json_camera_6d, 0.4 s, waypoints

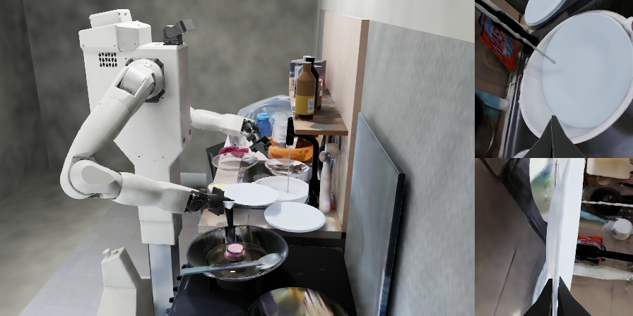R -23 177 1773, 70 6 71, 22 -97 -14, 3. L 146 -10 2158, 35 71 -62, -76 60 25, 0. Camera 1010, 0 -94 -34
{"right": {"position": [-0.023, 0.177, 1.773], "rotation": [-0.676, -0.249, 0.694, 0.217, -0.967, -0.135], "gripper": 0.003}, "left": {"position": [0.146, -0.010, 2.158], "rotation": [-0.542, -0.384, -0.747, -0.764, 0.595, 0.248], "gripper": 0.000}}

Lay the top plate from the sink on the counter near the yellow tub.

{"right": {"position": [-0.083, 0.207, 1.721], "rotation": [-0.662, -0.250, 0.707, 0.192, -0.968, -0.163], "gripper": 0.000}, "left": {"position": [0.144, -0.007, 2.159], "rotation": [-0.541, -0.390, -0.745, -0.765, 0.595, 0.245], "gripper": 0.000}}
